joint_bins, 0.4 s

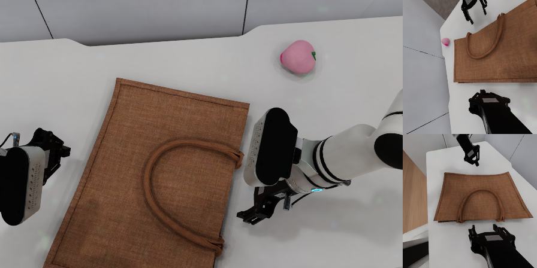R joints 38 111 -119 -83 48 69 -24, 316 -17 67, 12 40 -91, 94 -33 -2, 62. L joints -70 -94 90 -58 -121 -68 210, 430 281 67, 46 -41 -78, -75 29 -60, 3. Camera 99 86 785, 42 -5 -90, -12 -99 0

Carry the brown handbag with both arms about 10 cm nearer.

128 136 116 159 129 101 117 255 148 115 124 158 122 144 126 8
